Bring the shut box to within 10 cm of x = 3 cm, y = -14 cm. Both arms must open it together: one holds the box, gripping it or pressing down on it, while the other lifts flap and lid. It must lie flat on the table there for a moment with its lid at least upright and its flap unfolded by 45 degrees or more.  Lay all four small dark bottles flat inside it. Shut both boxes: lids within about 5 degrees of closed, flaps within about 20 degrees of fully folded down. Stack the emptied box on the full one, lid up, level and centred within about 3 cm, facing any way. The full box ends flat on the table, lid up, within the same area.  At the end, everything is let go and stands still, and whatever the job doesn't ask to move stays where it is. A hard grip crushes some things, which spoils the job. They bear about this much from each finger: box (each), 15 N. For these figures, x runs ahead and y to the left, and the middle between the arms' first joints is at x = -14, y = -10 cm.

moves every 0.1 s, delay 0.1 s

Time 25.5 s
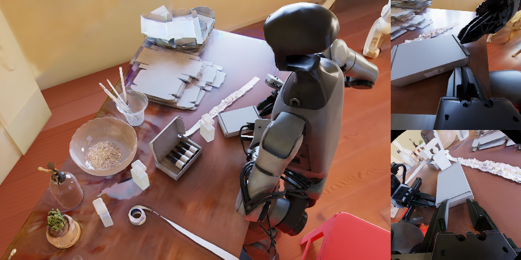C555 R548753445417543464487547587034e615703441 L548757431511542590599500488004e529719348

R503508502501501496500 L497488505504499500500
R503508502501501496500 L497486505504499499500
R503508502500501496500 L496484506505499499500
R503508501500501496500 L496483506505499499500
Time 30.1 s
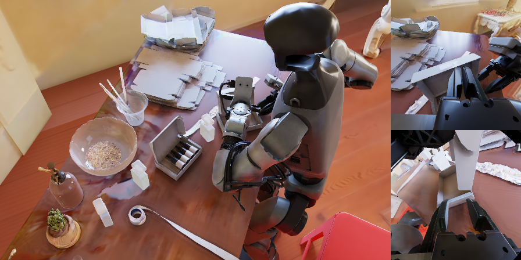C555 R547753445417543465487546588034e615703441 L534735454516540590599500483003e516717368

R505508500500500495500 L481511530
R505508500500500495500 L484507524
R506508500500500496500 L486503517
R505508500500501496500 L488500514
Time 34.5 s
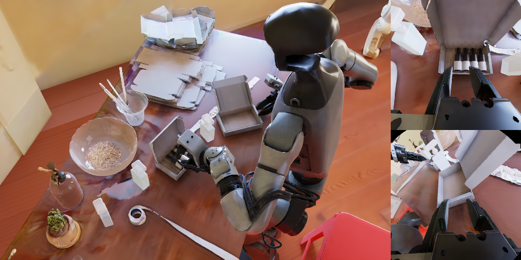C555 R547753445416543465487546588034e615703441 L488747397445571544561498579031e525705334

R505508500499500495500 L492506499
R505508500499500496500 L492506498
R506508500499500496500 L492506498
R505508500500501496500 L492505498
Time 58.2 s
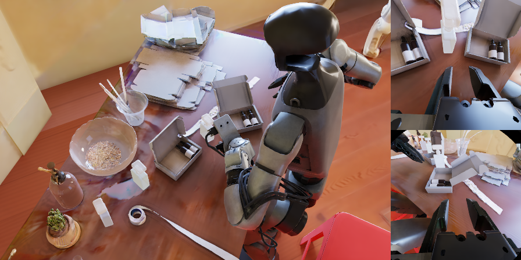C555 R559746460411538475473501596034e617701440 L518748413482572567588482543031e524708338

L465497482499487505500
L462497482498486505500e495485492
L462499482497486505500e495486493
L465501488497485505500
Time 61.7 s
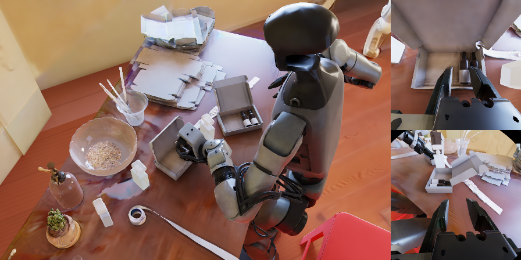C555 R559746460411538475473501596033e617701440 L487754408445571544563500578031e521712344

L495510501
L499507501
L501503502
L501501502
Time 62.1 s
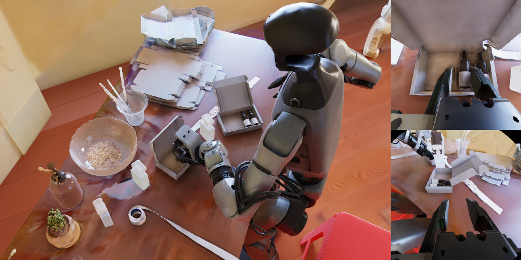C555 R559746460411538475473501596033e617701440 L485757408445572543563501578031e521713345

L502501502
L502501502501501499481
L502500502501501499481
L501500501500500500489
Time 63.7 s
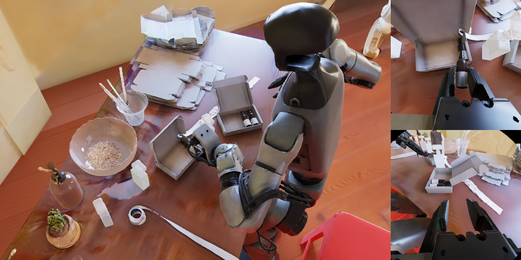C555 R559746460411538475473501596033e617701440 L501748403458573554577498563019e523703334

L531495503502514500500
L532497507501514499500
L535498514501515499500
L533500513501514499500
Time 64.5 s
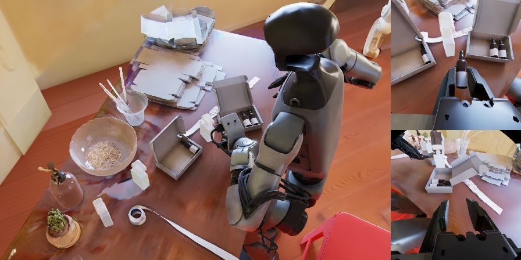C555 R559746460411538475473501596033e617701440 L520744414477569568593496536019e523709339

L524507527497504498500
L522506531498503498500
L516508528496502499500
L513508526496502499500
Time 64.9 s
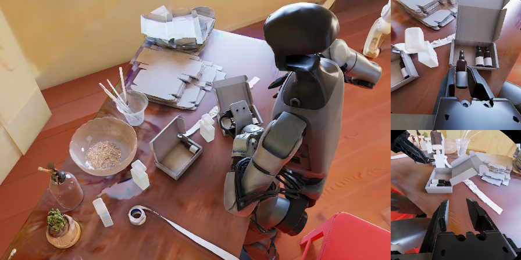C555 R559746460411538475473501596033e617701440 L527745425480569570595495532019e522717352

L510508523497502499500
L508507518497502499500
L506506512
L503505510
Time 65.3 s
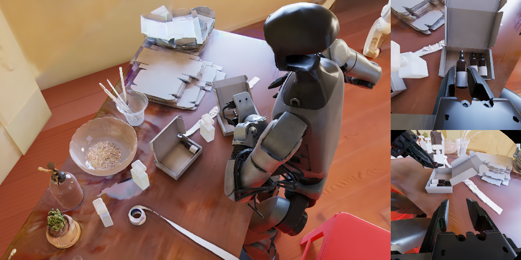C555 R559746460411538475473501596033e617701440 L530746434481571568595495531019e523721362

L500505508499502499500
L499504509
L499503508
L500502508
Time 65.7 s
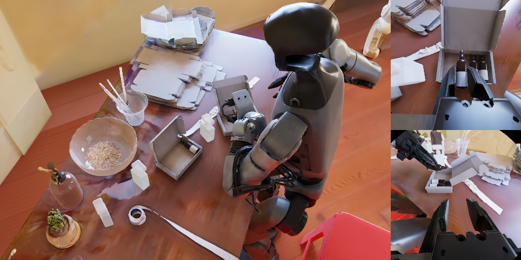C555 R559746460411538475473501596033e617701440 L530748436483572568596495529019e523721365

L499502507
L499501508
L499501507501501500500
L500500506
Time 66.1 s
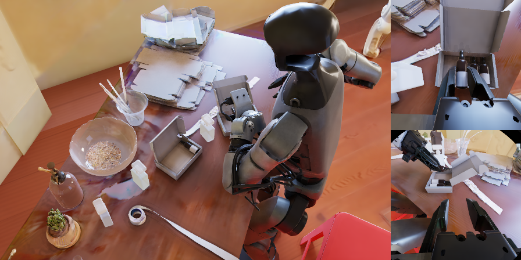C555 R559746460411538475473501596033e617701440 L529749438483572568596495529019e522721367

L500500503
hold
L501499502
hold
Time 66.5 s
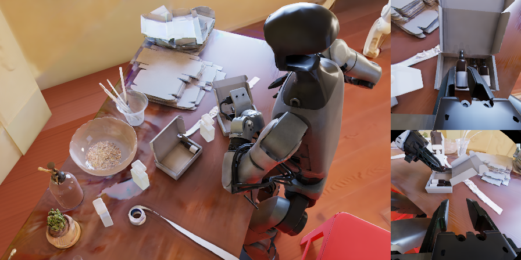C555 R559746460411538475473501596033e617701440 L529749439484572568596495528019e522721367

L501499501
L501499501
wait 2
L502507499
L503514498
L503519498
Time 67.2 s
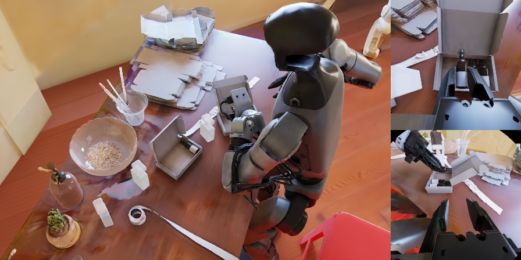C555 R559746460411538475473501596033e617701440 L529750440484571569596494528019e522721367

L502519498
L505515500
L509511501
L507506500
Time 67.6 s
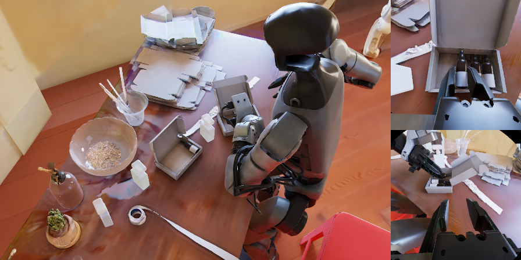C555 R559746460411538475473501596033e617701440 L531755440484571569596495528019e524722366

L504503499
L501503498498500500514
L502503498498500499505
L502503498
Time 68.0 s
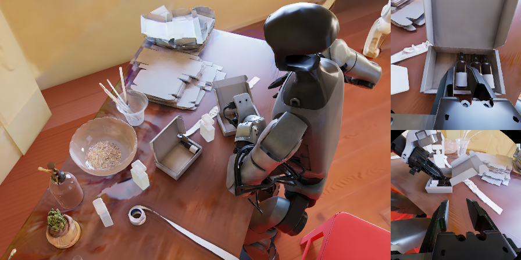C555 R559746460411538475473501596033e617701440 L532756440483571569596495528025e525722366

L502503498
L501501499
hold
hold
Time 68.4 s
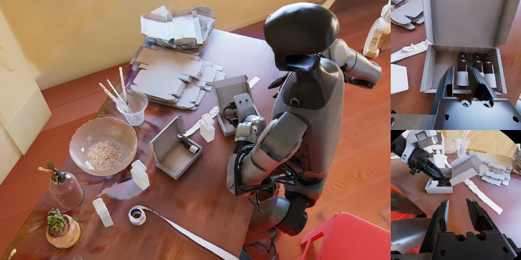C555 R559746460411538475473501596033e617701440 L532756440484572568596495528024e525722367

L500487497500500500507
L500474494500500500507
L495473481501498500505
L487481470502496500500
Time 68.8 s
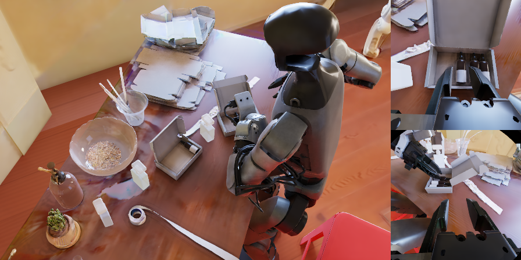C555 R559746460411538475473501596033e617701440 L532752438484572568596494528030e525722365

L485488468502495500500
L484488471503495499500
L483490471503495499500
L479493466503494499500
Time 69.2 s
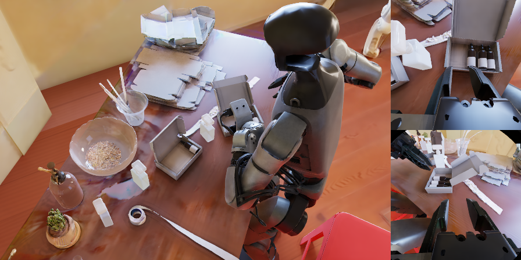C555 R559746460411538475473501596033e617701440 L527749426481573566594494533031e523719354

L486492480504495499500
L479492483504493500500
L474493482504490500500
L467495474503488500500
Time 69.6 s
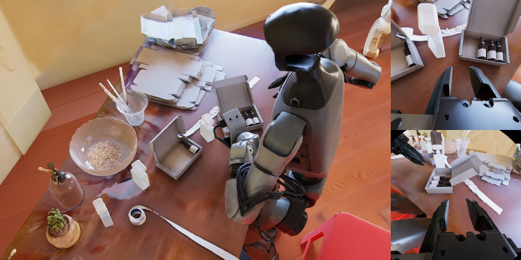C555 R559746460411538475473501596033e617701440 L522748416479572566591490539031e523712343

L464493480505486499500
L459493483505485500500
L458495484504484499500e496479487
L460499488503484498500e495487494
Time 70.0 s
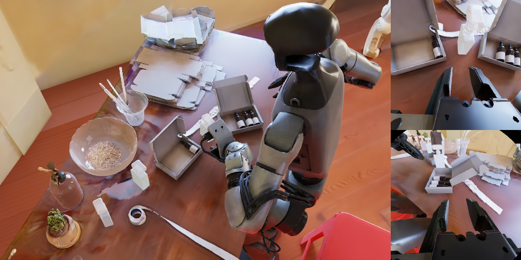C555 R559746460411538475473501596033e617701440 L511747408470571564584488553031e524705335

L464500493503484498500
L469501498503486498500
L475500497502489499500
L479501499502490500500
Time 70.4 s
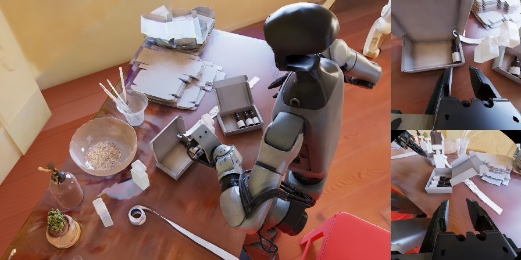C555 R559746460411538475473501596033e617701440 L501748406463571560574483565031e523703334

L482501501501490500500
L484501503501491501500
L486501502501493501500
L488501500500494500500
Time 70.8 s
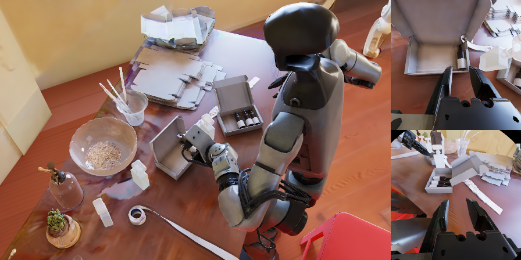C555 R559746460411538475473501596033e617701440 L496749407458570558567480572031e522706336

L488500501500494500500
L489500501500494500500
L489501501500495501500
L491500499500496501500
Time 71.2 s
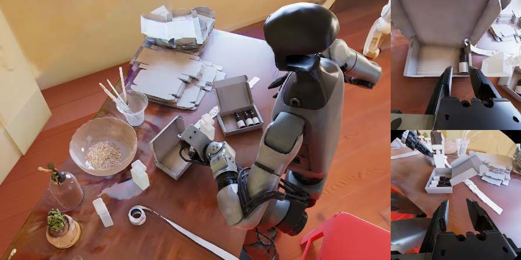C555 R559746460411538475473501596033e617701440 L494750408456571556562479576031e522707338

L493499499
L494498499
L495498499
L495498499
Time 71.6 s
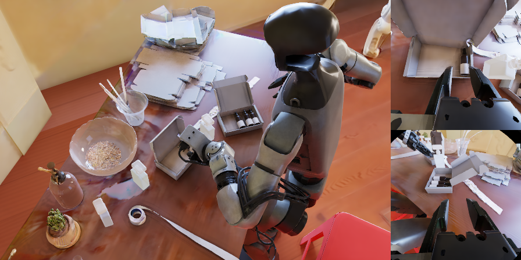C555 R559746460411538475473501596033e617701440 L493750408455571555560479577031e522708338

L495498499
L495498499
L496498499
L497499499
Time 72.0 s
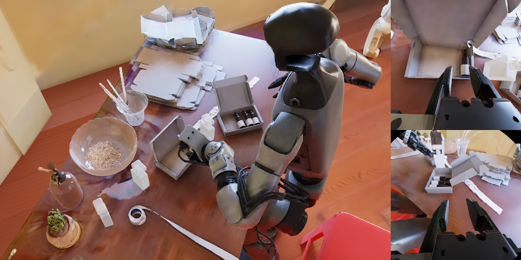C555 R559746460411538475473501596033e617701440 L492750408454570554560479577031e522708339

hold
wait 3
L499504502
L498508504500501501500
L498512505
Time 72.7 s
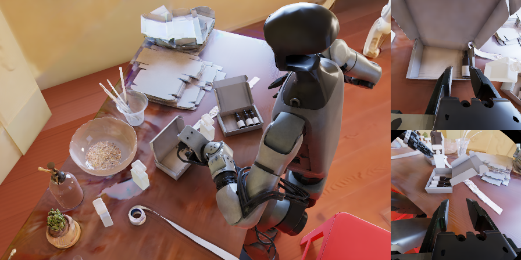C555 R559746460411538475473501596033e617701440 L491750408454570554560479578031e522708339

L499514505
L500510503
L501506502
L504504505
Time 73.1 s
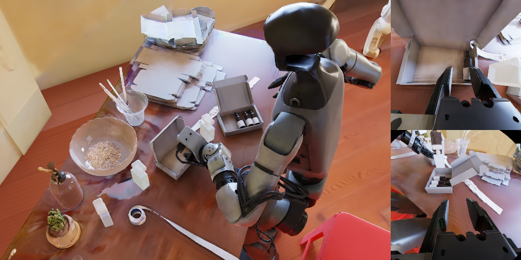C555 R559746460411538475473501596033e617701440 L490754410453570555560479577031e522710341

L506505510
L505506510498502500500
L502508508496502501500
L499509506495502502500
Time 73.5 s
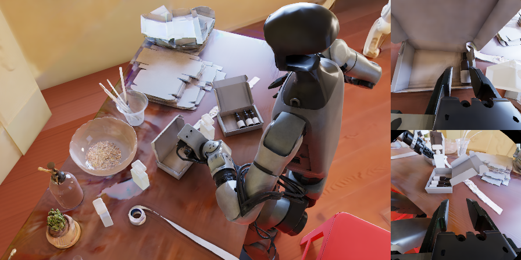C555 R559746460411538475473501596033e617701440 L490754413453569555560480577031e522712343

L498511505494501502500
L497511501491501504500
L497511497488500506500
L499510495490500504500
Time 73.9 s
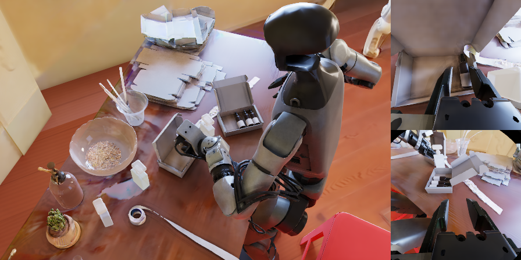C555 R559746460411538475473501596033e617701440 L488755415450569552562486577031e520713347

L501507496494501502500
L502504498
L502503498
L502503498498501500481
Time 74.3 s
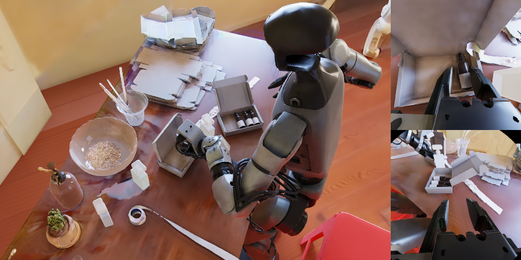C555 R559746460411538475473501596033e617701440 L488756415448570549562492578031e520714348

L502503498498500500481
L501503498498500500489
L502503498499500500493
L501503498499500500493
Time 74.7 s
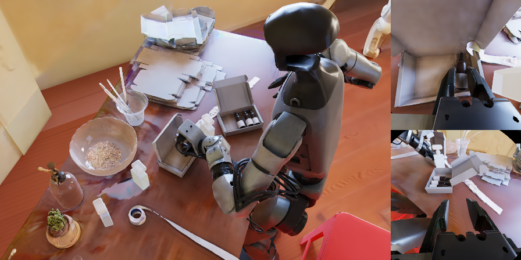C555 R559746460411538475473501596033e617701440 L488757415448570548562492578020e520714348

L501502499499500499493
L503490498
L504477497
L513471493501505499490
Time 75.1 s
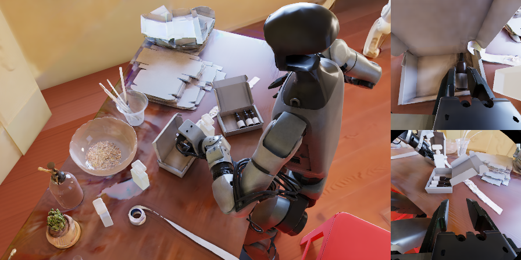C555 R559746460411538475473501596033e617701440 L488756413448572546562495578020e520713347

L521470492504510499490
L530479487504514499504
L535484488505517499500
L528487493505514499490
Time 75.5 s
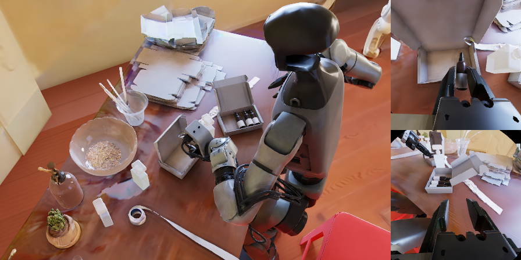C555 R559746460411538475473501596033e617701440 L496750407455574550571495571020e520707339

L528486499506515501490
L534488502506518500504
L528491502505514500500
L530492510504514500490
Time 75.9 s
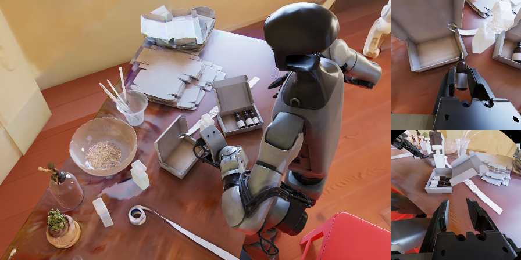C555 R559746460411538475473501596033e617701440 L507748403466574559582493556020e522701333

L534493517504515499490
L532495515503515499504
L530497521502513500500
L529497528501512501490
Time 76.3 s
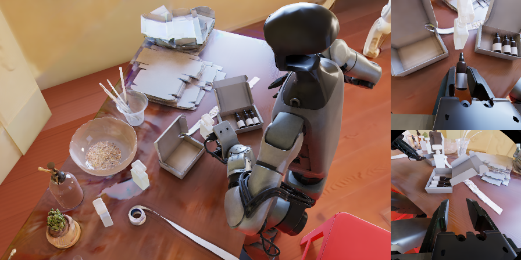C555 R559746460411538475473501596033e617701440 L516747407476572565590492542020e523702334

L527497527501510501490
L522501526498507503504
L519502531497504504500
L519501537498504505490e496527551
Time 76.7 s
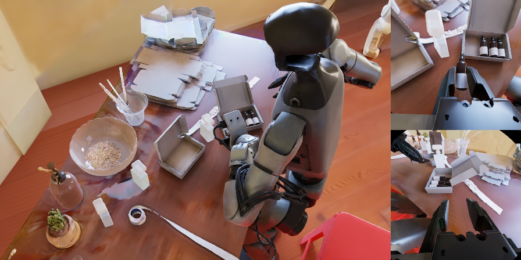C555 R559746460411538475473501596033e617701440 L523746418478570568594497534020e521711343

L514505532496503505490e496518547
L510505528496503505504
L508505526497502503500
L507503521498502503490
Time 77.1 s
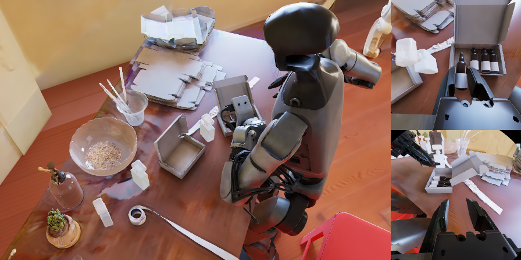C555 R559746460411538475473501596033e617701440 L526747430475571566595505531020e521719359

L506502515
L502501512500501502504
L498501511500501502500
L497499512501502502490
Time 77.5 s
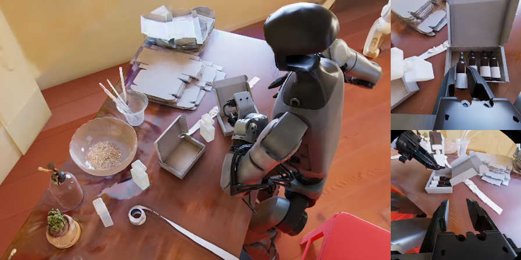C555 R559746460411538475473501596033e617701440 L527749434473572564595509530020e521720366

L498499511501502502490
L500498510501502501504
L501498510
L500498509501501501490
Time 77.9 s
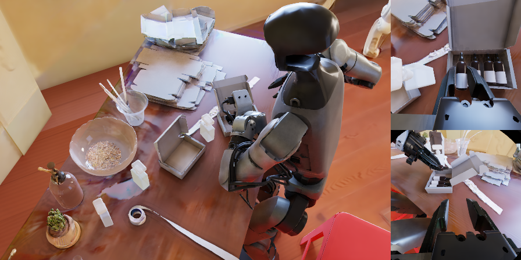C555 R559746460411538475473501596033e617701440 L525750436471572563595513528020e520720368

L500498510
L501497509502501501504
L502497507
L503496505503501500490
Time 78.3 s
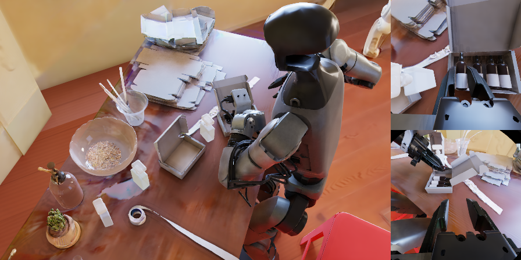C555 R559746460411538475473501596033e617701440 L524750438470572562595515528020e520720370

L503495505503501499490
L503494505503501499504
L503494505503501499500
L503495504502501499490
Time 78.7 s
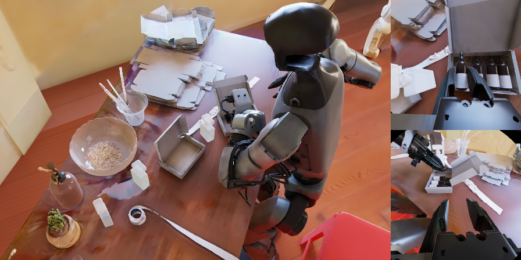C555 R559746460411538475473501596033e617701440 L524750438470572563595515528020e520720370

L502497503
L502498502501500499504
hold
L500500501500500499490
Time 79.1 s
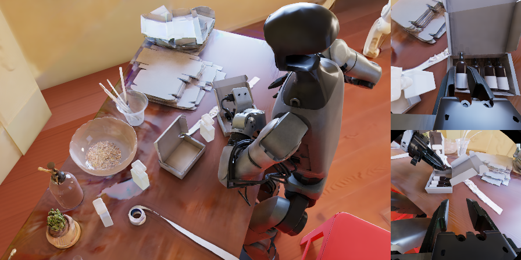C555 R559746460411538475473501596033e617701440 L524749439470571564595515527020e520720371

L500500500
L500501500500500500504
hold
L499501499500500501490
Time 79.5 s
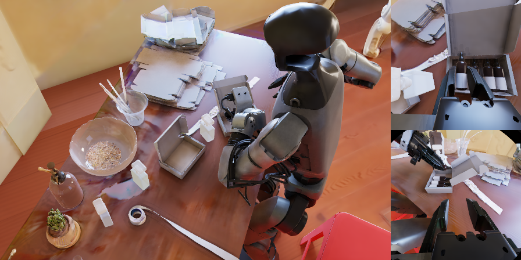C555 R559746460411538475473501596033e617701440 L525749439471571564595514527020e520720371

L501506497
L501511495500499500504
L501514495
L500514497500498500490
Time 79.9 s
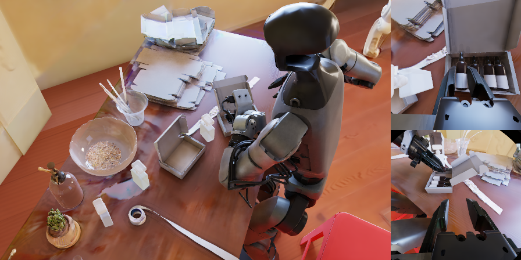C555 R559746460411538475473501596033e617701440 L525751438471571564595513528020e520720369

L501513499
L501513499500499500504
L501508500
L501504500500500500490
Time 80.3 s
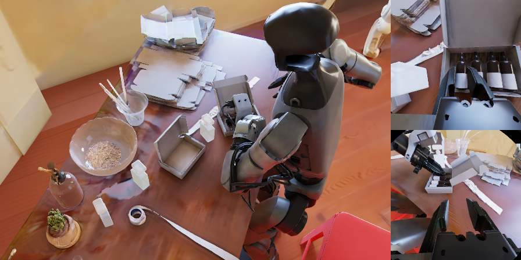C555 R559746460411538475473501596033e617701440 L525755438470571564595513529020e522721368

L501502499500500501514
L501501499500500500505
hold
hold
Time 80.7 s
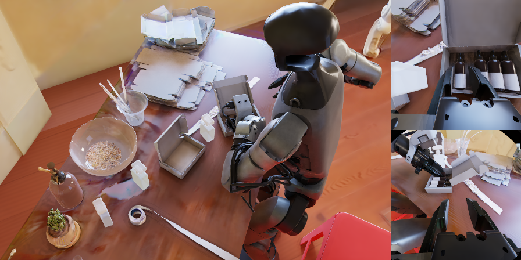C555 R559746460411538475473501596033e617701440 L525756438470571564595514529026e522721368

hold
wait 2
L501487497
L501475494
R491504511500499501473 L505476489502504499500
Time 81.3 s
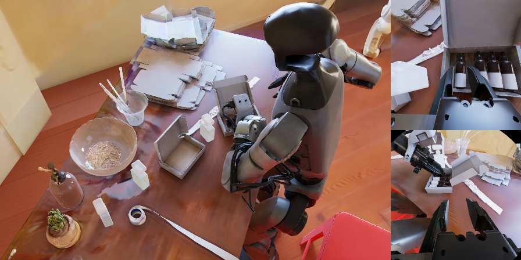C555 R559746460411538475473501596033e616702440 L526754437470571564594514530025e522721367

R481508522499498501473 L507483487504507499500
R477511531499498500485 L509489485505509498500
R486510521 L510492491505507498500
R483510517498499499500 L511494487507510498500
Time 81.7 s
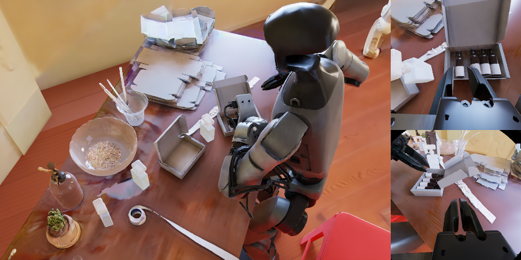C555 R552748468411536473470499596004e610706446 L528749432476569568597511523025e519719362

R476510515498497500500 L515496482509513497500
R477509514 L512497483508511498500
R481509504499497498500 L517493486510512496500
R482507496500497499500 L517494486510513496500
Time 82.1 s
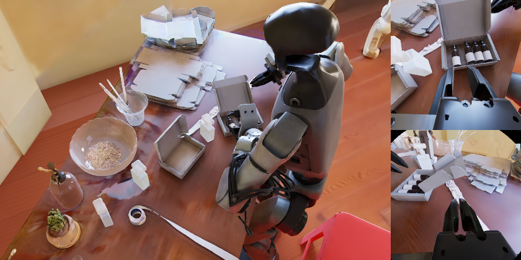C555 R544750473411535470468501595004e602710452 L532748426487564576599506512025e518714351

R479504493500497500500 L514496482509512497500
R481503493500497500500 L515494488509510497500
R484502493 L512495491507508498500
R485501494 L509496492505507498500
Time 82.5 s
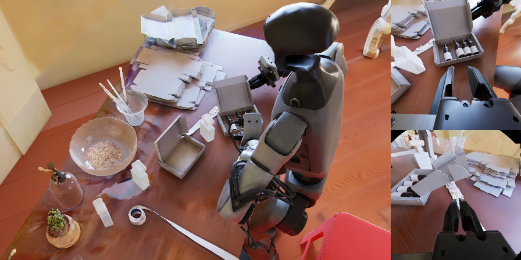C555 R539752471412535467466502594004e599711453 L536747421500557582600502499025e518708343

R487500495500498501500 L506499492504505499500
R489499496 L505500493503504499500
R490500496500498501500 L505500494502504499500
R491501496 L504500494502504499500
